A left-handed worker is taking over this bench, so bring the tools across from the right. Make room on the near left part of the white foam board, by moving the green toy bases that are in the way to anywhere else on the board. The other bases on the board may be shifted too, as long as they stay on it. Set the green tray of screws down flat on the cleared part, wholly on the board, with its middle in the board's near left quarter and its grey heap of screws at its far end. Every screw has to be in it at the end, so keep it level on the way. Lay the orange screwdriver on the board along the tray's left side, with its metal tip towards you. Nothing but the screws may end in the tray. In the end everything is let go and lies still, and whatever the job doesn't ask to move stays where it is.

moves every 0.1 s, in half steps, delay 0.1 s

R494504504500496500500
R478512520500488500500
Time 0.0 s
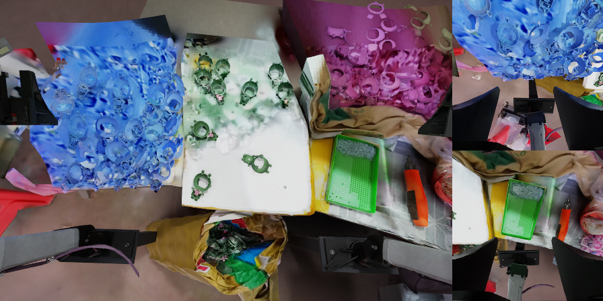C571 R618599296502589546600501494087 L393601303502590544600499498087

R452526541500476500500
R417542563500462500500
R385562571498450499500
R357576567496440499500
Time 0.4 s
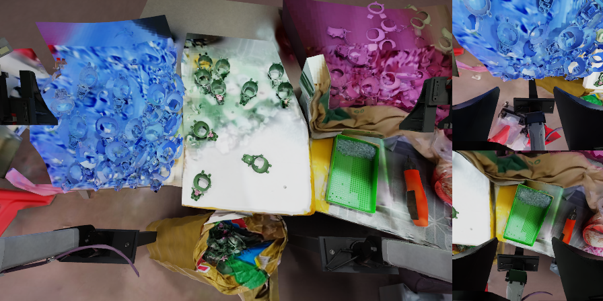C571 R608604303495588547600501508087 L393601303502590544600499498087

R329586554496432501500
R309594534496426501500
R294600508496424501500
R290602479496424499500
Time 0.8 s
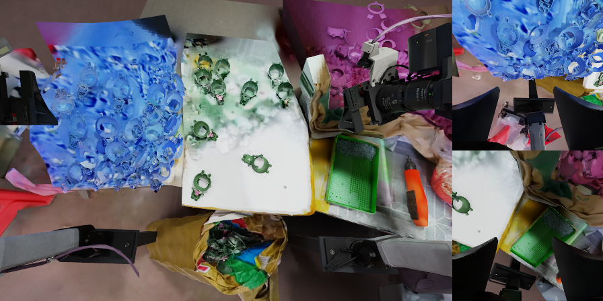C571 R574621313477589540587501550087 L393601303502590544600499498087

R297602452496426499500
R316598433496432499500
R341588422496438499500
R370576422496448499500
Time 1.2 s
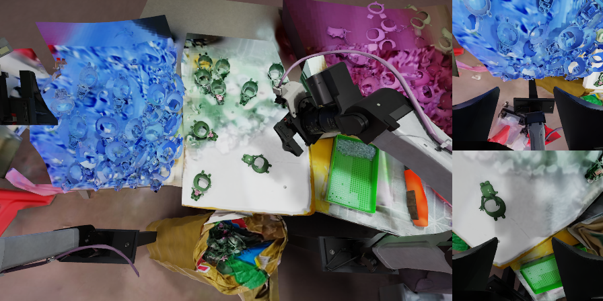C571 R542638304464590527561501579087 L393601303502590544600499498087

R405558432498458499500
R440538452497472501500
R470520477499484502500
R486508493499492502500
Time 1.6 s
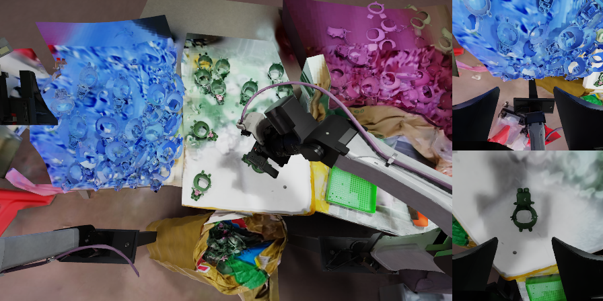C571 R530645295461590519547501588087 L393601303502590544600499498087

R491504497
R491504497
R491504497
R491504497
R492502497
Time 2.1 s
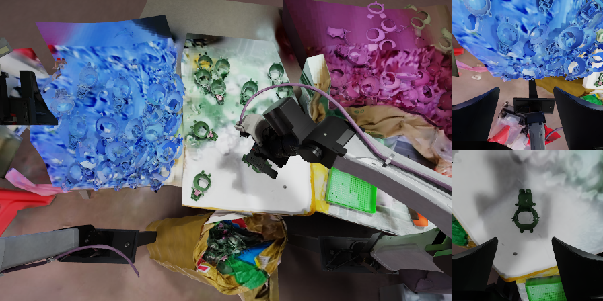C571 R530646295461590518545502589087 L393601303502590544600499498087

R494500498
R496498499
hold
hold
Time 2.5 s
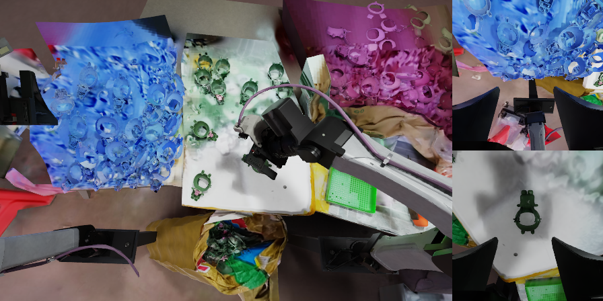C571 R529646295460590518544502590087 L393601303502590544600499498087

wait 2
R496522505
R490544509
R497568503
R503574497496498494500
R506562496496498494500
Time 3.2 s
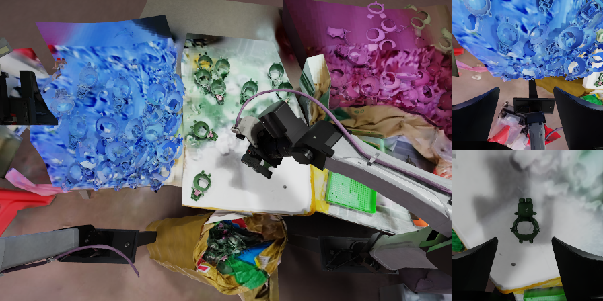C571 R527654297458589519544501590087 L393601303502590544600499498087

R503548497
R503536497
R504530495
R504526495
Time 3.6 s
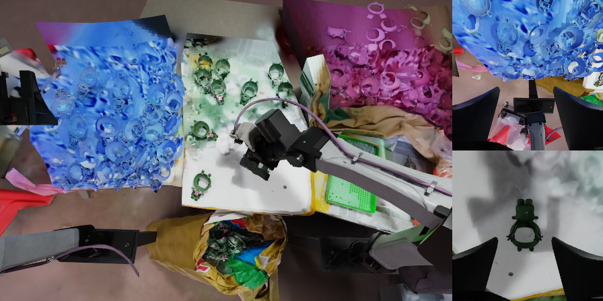C571 R527660297459589518543501590087 L393601303502590544600499498087

R504526495
R506526496
R506526496
R506526496
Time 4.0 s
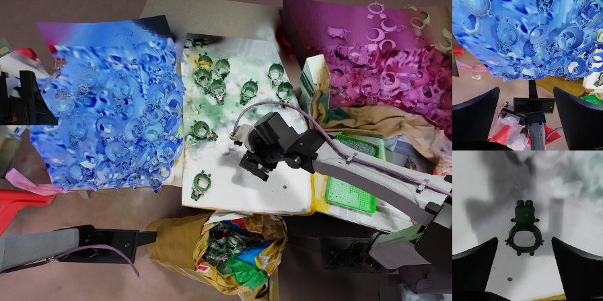C571 R526663297459589518543501590087 L393601303502590544600499498087

R504520495
R506516496
R504510495
R506508496
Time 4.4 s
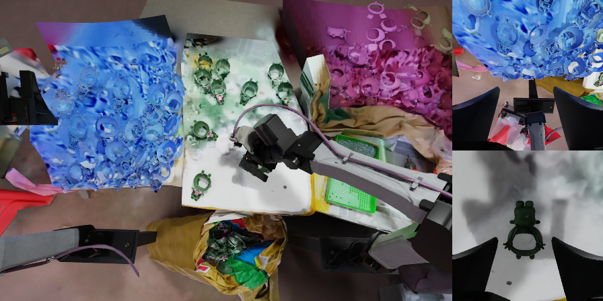C571 R526665297459589518543501590087 L393601303502590544600499498087

R506508496
R506508496
R503504497
hold
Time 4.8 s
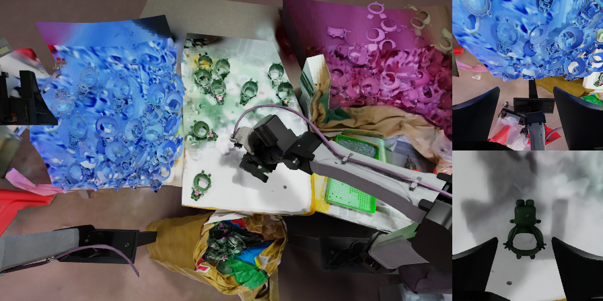C571 R527665296460590518543501590087 L393601303502590544600499498087

hold
hold
R500502500500500500460
R500502500500500500460
R500502500500500500472
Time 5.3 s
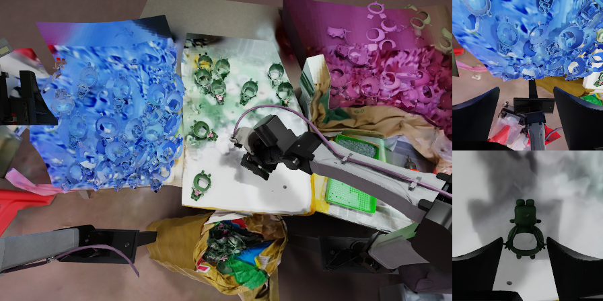C571 R527666296460590518543502590064 L393601303502590544600499498087

R500500500500500500485
R500500500500500500485
R500500500500500500485
R500488500
R500474500
R499458502
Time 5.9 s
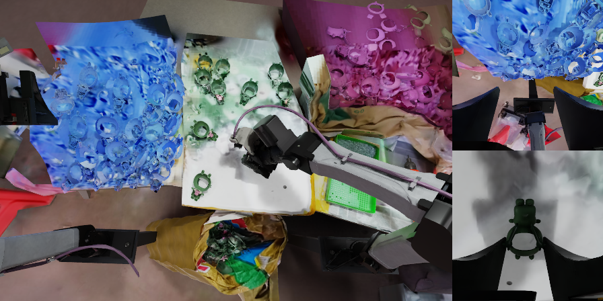C571 R527666296460590517543502590057 L393601303502590544600499498087

R496438505
R490440509504500506490
R484444516509500510490
R483448519511500510490
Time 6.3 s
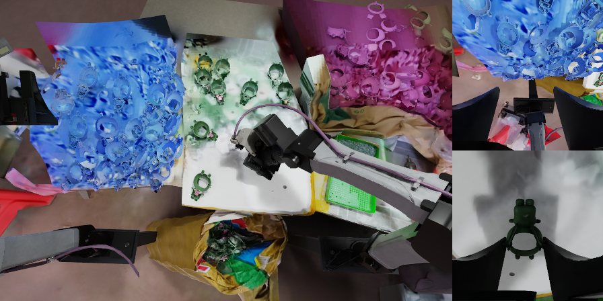C571 R529665294464592513543504590057 L393601303502590544600499498087

R483450518511500510490
R483450518511500510490
R483450518511500510490
R486454516509500510490
R490468511506500506490
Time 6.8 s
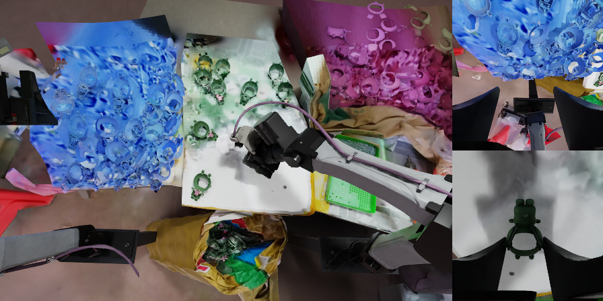C571 R528661295461591516543503590057 L393601303502590544600499498087

R497486503
hold
hold
hold
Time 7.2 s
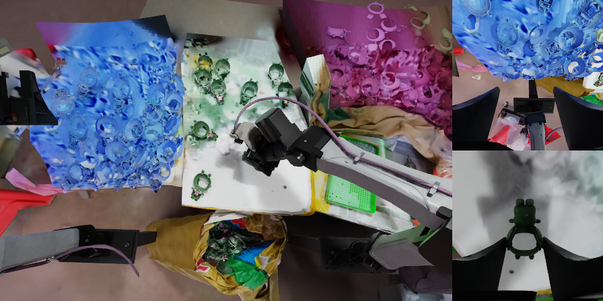C571 R527658296459590518543502590057 L393601303502590544600499498087

hold
R531498502
R561492502
R556494498
R566518497
R564540492495500496490
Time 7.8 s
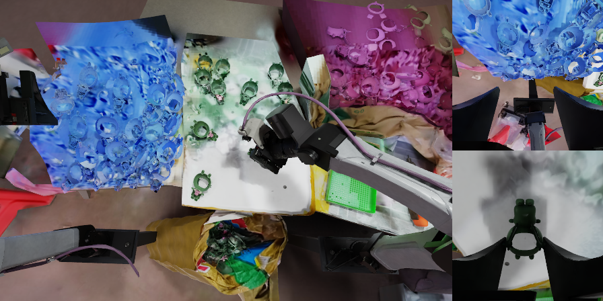C571 R532654298458588520543500590057 L393601303502590544600499498087

R566550491493500496490
R557542494495500496490
R542532493
R534532493
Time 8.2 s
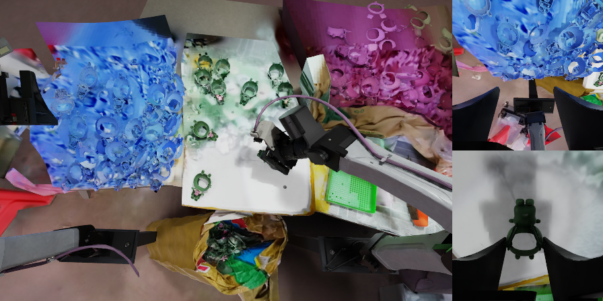C571 R541659298459589519543500590057 L393601303502590544600499498087

R529534491
R527536490
R527534490
R527532490
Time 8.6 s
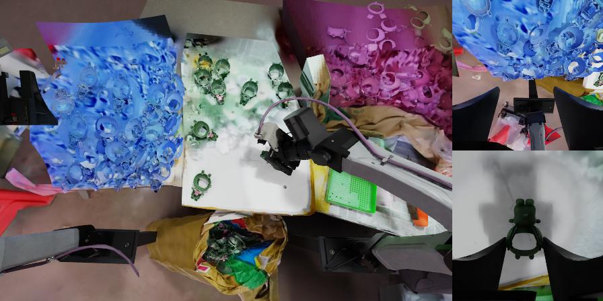C571 R543661298459589519542500591057 L393601303502590544600499498087

R525532489
R525532489
R520528490
R518524491
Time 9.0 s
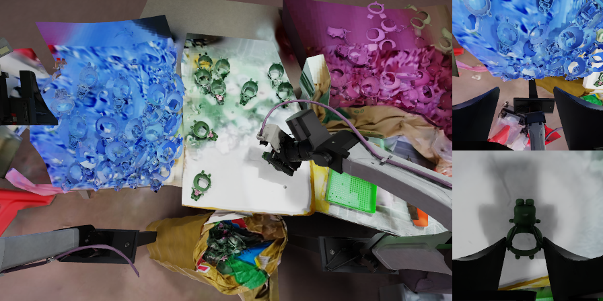C571 R545663298459589519542500591057 L393601303502590544600499498087

R516520491
R514520490
R515520488
R514520490
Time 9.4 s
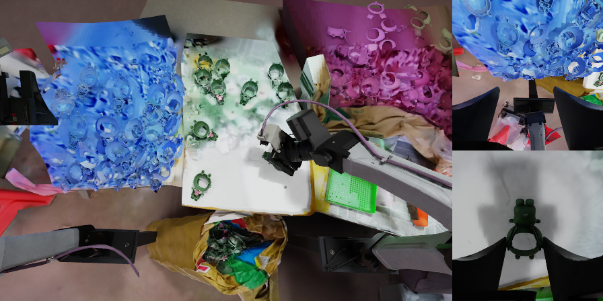C571 R545663298459589519542500591057 L393601303502590544600499498087

R511516491
R506510496
R503506497
R503504499
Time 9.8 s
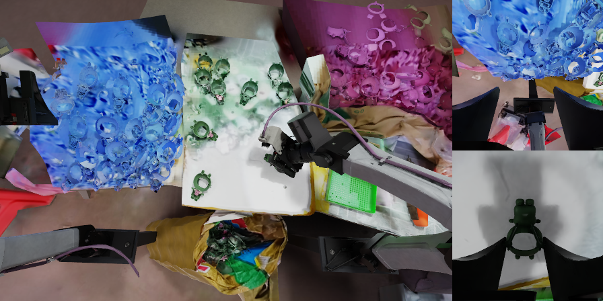C571 R546665297459590518543502590057 L393601303502590544600499498087

hold
hold
hold
R500500500500500500522
R500500500500500500522
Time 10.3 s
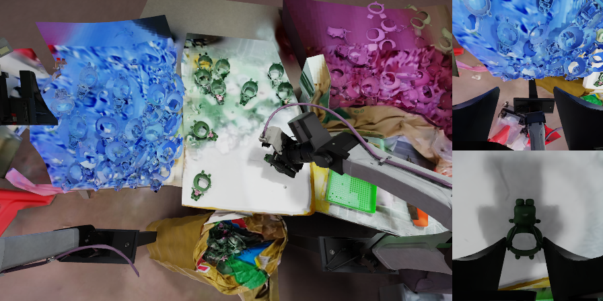C571 R547666297459590517543502590059 L393601303502590544600499498087

R500500500500500500517
hold
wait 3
R500474500
R500448500
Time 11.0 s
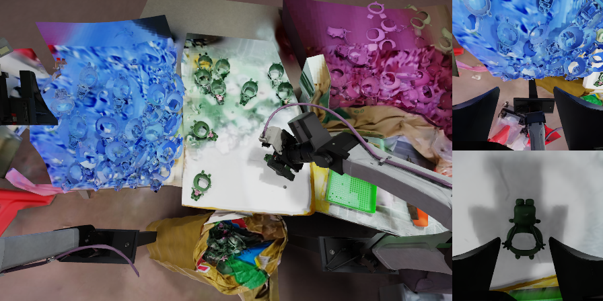C571 R547666296460590517543502590078 L393601303502590544600499498087

R496418505
R487390521508500507500
R456382536513500511500
R432388544514500515500
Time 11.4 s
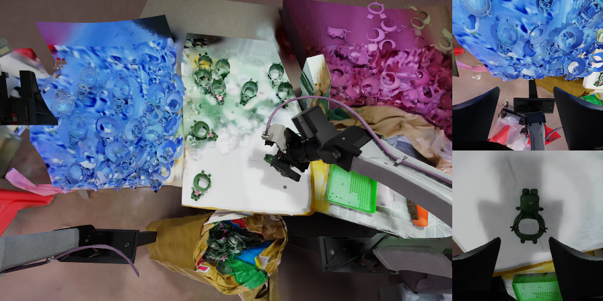C571 R548656295461591514543504590078 L393601303502590544600499498087

R414424547512500515500
R407466538506500515500
R405502531499502510500
R426508524497504508500
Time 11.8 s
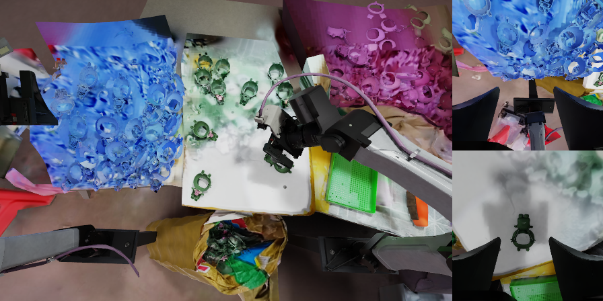C571 R536645303454586521542500591078 L393601303502590544600499498087

R423498527501504511500
R417494533502504511500
R403494537504504514500
R424500525501504509500
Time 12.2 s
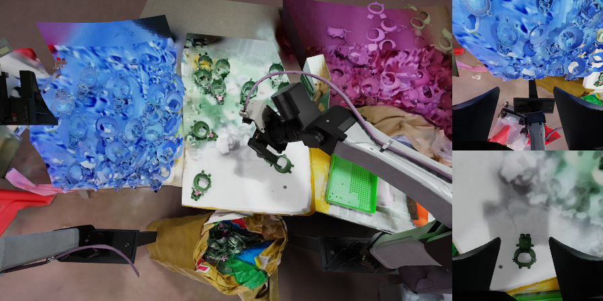C571 R526645307450583523542501591078 L393601303502590544600499498087

R424502525501504509505
R415498532502504511505
R402498539504504512500
R423502527501504509500
